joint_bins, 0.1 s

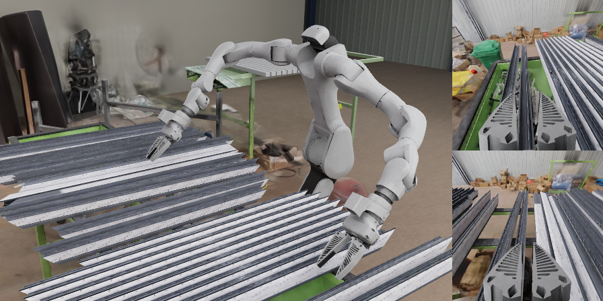R joints 20 -62 -116 -109 104 -12 -32, 674 -189 240, 70 18 -69, 24 -97 0, 25. L joints 112 54 -52 -77 -40 31 -34, 385 785 226, 74 18 -65, 18 -98 -6, 63. Camera 1019 1682 955, -33 -88 -34, -94 35 0

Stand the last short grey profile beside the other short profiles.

130 121 126 136 122 124 143 56 128 128 128 128 128 128 128 134
